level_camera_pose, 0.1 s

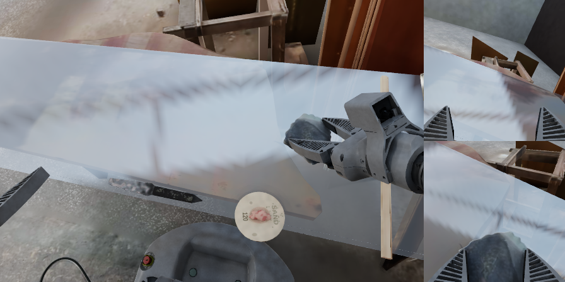R 143 518 282, -36 70 62, 86 0 50, 77. L -364 383 156, 20 37 90, 95 -32 -8, 119. Camera 544, -10 88 47, 99 12 0
R536630320464570562586500550077 L409596289520537590595468492119

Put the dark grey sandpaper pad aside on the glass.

R529623323463569563586500550068
